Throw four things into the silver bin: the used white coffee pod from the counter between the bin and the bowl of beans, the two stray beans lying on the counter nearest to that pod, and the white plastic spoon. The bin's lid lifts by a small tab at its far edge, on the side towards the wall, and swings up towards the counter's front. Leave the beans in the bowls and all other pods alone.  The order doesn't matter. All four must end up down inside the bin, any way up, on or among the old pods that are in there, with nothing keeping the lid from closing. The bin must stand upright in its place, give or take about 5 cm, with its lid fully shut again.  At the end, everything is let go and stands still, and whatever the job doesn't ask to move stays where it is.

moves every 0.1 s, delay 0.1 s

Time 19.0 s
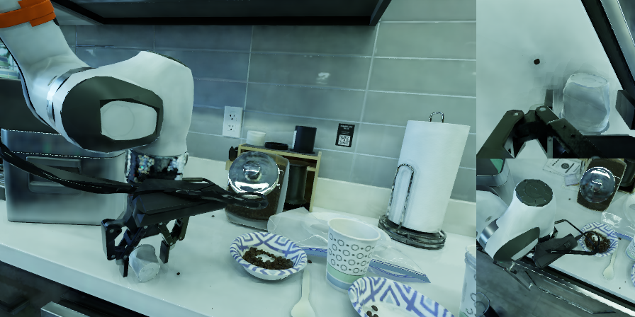C510 R464575351491599510425500434065e424436265

R500500500500500500460
R500500500500500500460
R500500500500500500460
R500501500500500500464
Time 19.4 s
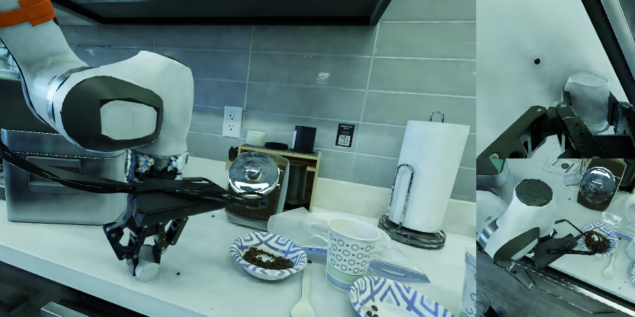C510 R464574351491599510425500434036e424436265

R500501500500500500465
R500501500500500500465
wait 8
R500489500
R501477499
R498453504501491499490
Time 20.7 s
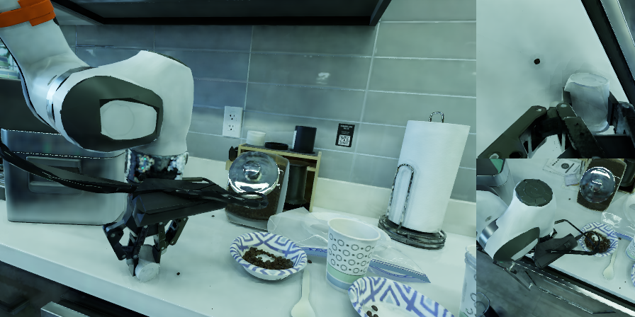C510 R464574351491599511425500434036e423435264

R495432509501482499490
R489421526501474497490
R484418542501469496490
R480423554501467495490
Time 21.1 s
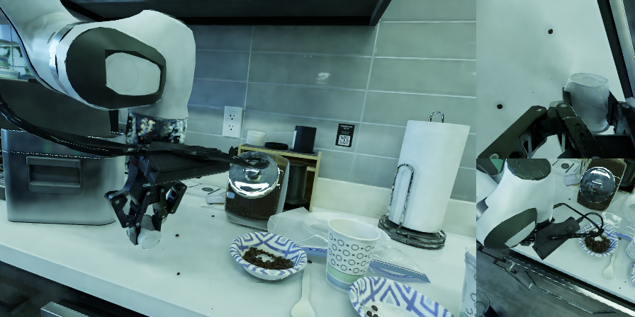C510 R461555357490599512440504420036e420432259

R479430562500467495490
R481436565500467495490
R484439567500467495490
R486441569499466495490
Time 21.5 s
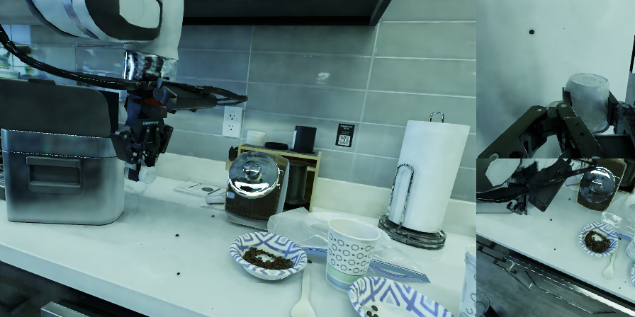C510 R452533374491599513470510405036e417432260

R486443571499466495490
R477449567499462493490
R469454563500458491490
R457467548500455489490
